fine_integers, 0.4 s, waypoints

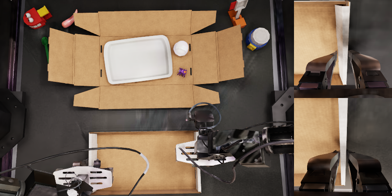R -118 -145 23, -28 -1 -96, 1 -100 1, 8. L -121 168 15, 22 0 -98, -1 100 0, 21. Camera -10 5 717, 12 0 -99, 0 -100 0
-11763,-14543,2257,30985,143,-4486,842,-12122,16831,1530,-84,29181,48,2073

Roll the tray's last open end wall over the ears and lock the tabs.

-12060,-14866,1933,30882,36,-4550,0,-12475,16623,1862,-37,29278,-32,1962
